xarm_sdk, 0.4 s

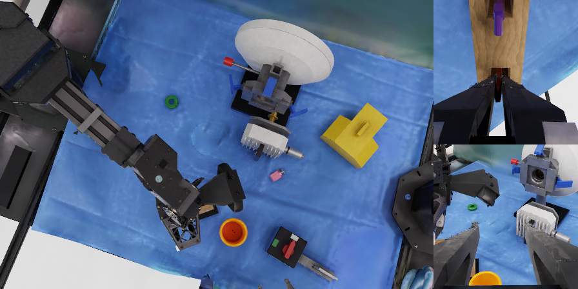R -252 -113 270, 85 51 -8, 51 -86 0, 37. L -187 98 109, -10 14 -99, -79 -61 0, 3. Camera -185 8 911, 19 6 -98, 31 -95 0
right.set_servo_cartesian([-252.4, -113.0, 270.0, -177.5, -85.3, 28.4])
right.set_gripper_position(448)
left.set_servo_cartesian([-186.8, 97.8, 108.8, -179.9, 9.8, -52.3])
left.set_gripper_position(38)

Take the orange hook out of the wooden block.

right.set_servo_cartesian([-252.4, -112.9, 270.1, -177.4, -85.3, 28.3])
right.set_gripper_position(438)
left.set_servo_cartesian([-186.4, 98.2, 148.5, -179.8, 9.9, -52.3])
left.set_gripper_position(0)
